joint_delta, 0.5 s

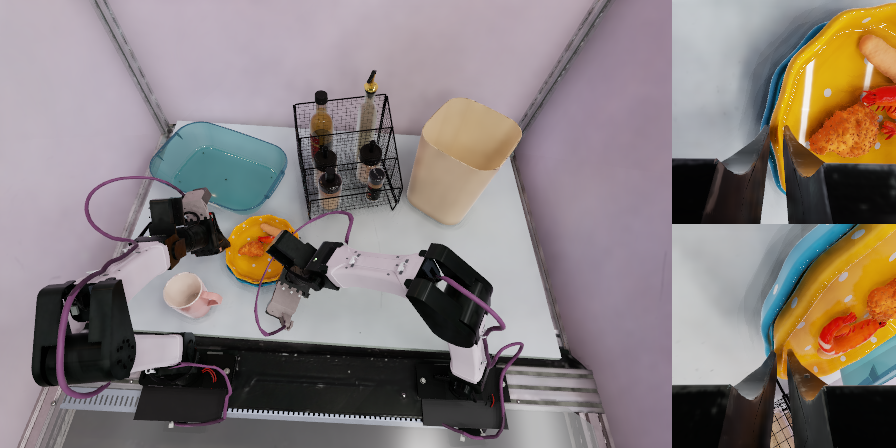R joints 62 113 75 -24 3 -102, 255 93 50, 27 39 -88, 22 86 45, 6. L joints 8 78 33 -8 21 -6, 302 278 52, 63 -29 -72, -4 -94 35, 8. Camera -114 -8 864, 51 0 -86, 4 -100 2

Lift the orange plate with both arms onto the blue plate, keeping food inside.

R501500499497501505514 L497499498494495497512
